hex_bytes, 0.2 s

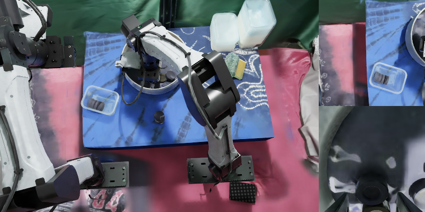R -36 814 365, 1 100 -1, 12 1 99, 46. L -266 563 311, -1 89 46, 100 -1 3, 98. Camera 869, -1 95 30, 100 1 0

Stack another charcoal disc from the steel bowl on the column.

7FE7F980E80080080088C800800800800800800000
